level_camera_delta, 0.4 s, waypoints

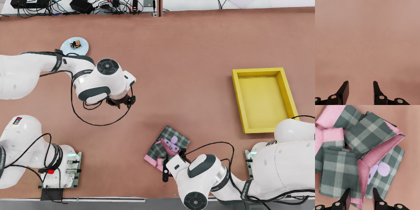R 90 946 97, -4 89 46, 5 -46 89, 36. L -188 883 335, -3 100 -2, 100 3 7, 40. Camera 1028, -2 93 36, 100 2 0

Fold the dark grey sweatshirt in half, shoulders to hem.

R496513505502503501503 L509487500503503497499
